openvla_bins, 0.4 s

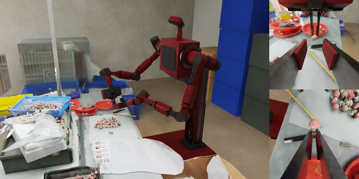R -168 132 1969, 21 98 3, -83 19 -52, 7. L -125 128 1900, -51 15 85, 82 -19 53, 30. Camera 868, 0 -94 -34

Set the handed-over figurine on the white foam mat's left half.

133 131 120 121 126 124 0 124 130 134 128 128 128 82
